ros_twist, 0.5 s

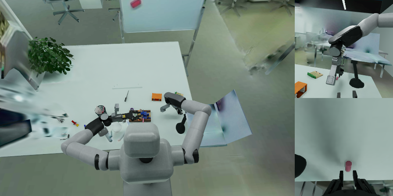R 454 -341 31, -5 -51 -86, 100 -9 0, 21. L 384 32 184, 12 -99 -2, -98 -13 15, 28. Camera -170 4 1345, 51 -3 -86, -6 -100 0

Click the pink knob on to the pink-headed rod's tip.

right_twist: {linear: {x: 0.000, y: -0.013, z: -0.026}, angular: {x: 0.00, y: 0.00, z: 0.00}}
right_gripper: {position: 0.020}
left_twist: {linear: {x: 0.000, y: 0.000, z: 0.000}, angular: {x: 0.00, y: 0.00, z: 0.00}}
left_gripper: {position: 0.027}
